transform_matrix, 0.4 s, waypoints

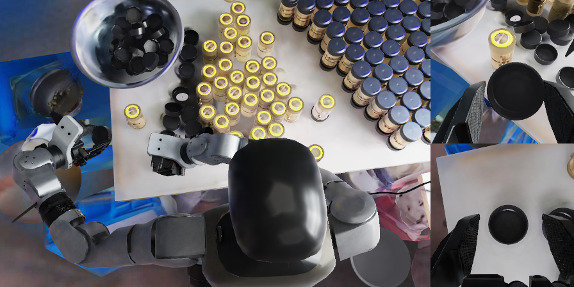R 202 202 55, 12 67 -73, 98 -18 -1, 54. L 248 328 122, 56 -60 -57, -72 -69 2, 46. Camera -40 78 949, 29 -1 -96, -5 -100 -1
right matrix: 0.134 0.984 0.115 0.202 0.720 -0.176 0.671 0.202 0.681 -0.007 -0.732 0.055; gripper: 0.054
left matrix: 0.409 -0.723 0.557 0.248 -0.401 -0.691 -0.602 0.328 0.819 0.023 -0.573 0.122; gripper: 0.046

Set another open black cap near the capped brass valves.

right matrix: 0.151 0.983 0.101 0.204 0.780 -0.181 0.599 0.206 0.607 -0.012 -0.794 0.013; gripper: 0.055
left matrix: 0.409 -0.723 0.556 0.248 -0.403 -0.690 -0.601 0.328 0.819 0.022 -0.574 0.123; gripper: 0.033
